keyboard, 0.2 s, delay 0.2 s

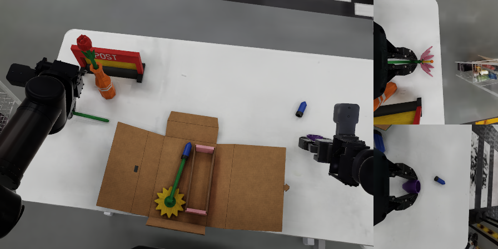R 379 903 305, 4 87 48, 100 0 -7, 43. L -357 888 398, -22 98 4, 16 0 99, 10. Camera 926, 0 93 37, 100 0 0

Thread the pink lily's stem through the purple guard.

R> a3 r31 s6 x43 L> d2 r32 s4 x10
